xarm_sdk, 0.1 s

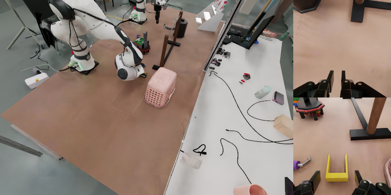R 492 -402 55, -1 77 -64, 100 2 0, 70. L 331 279 172, 12 -1 -99, 20 -98 3, 18. Camera 861 -1149 871, -22 54 -81, 89 44 6
right.set_servo_cartesian([492.2, -402.3, 55.3, 179.8, -50.3, 91.3])
right.set_gripper_position(671)
left.set_servo_cartesian([331.4, 278.7, 171.6, 178.1, -6.9, 11.8])
left.set_gripper_position(177)

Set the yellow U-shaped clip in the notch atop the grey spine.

right.set_servo_cartesian([488.9, -404.6, 59.6, 180.5, -50.3, 91.1])
left.set_servo_cartesian([331.6, 278.8, 171.7, 178.1, -6.8, 11.9])
left.set_gripper_position(178)
